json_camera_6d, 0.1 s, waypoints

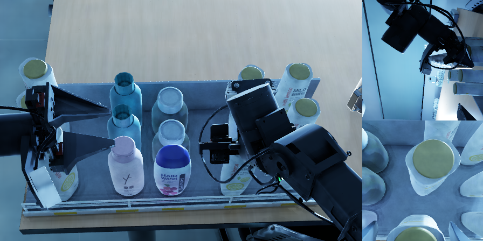R 108 33 778, -8 -7 99, 100 -3 7, 62. L -108 11 629, 99 -6 8, -4 52 85, 84. Camera 872, 4 -52 -85
{"right": {"position": [0.108, 0.033, 0.778], "rotation": [-0.029, -0.997, -0.073, 0.997, -0.035, 0.075], "gripper": 0.062}, "left": {"position": [-0.108, 0.011, 0.629], "rotation": [0.093, 0.850, -0.518, -0.042, 0.524, 0.851], "gripper": 0.084}}

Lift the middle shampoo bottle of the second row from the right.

{"right": {"position": [0.114, 0.005, 0.761], "rotation": [-0.094, -0.996, 0.006, 0.991, -0.093, 0.094], "gripper": 0.071}, "left": {"position": [-0.108, 0.011, 0.629], "rotation": [0.095, 0.849, -0.519, -0.044, 0.524, 0.850], "gripper": 0.085}}
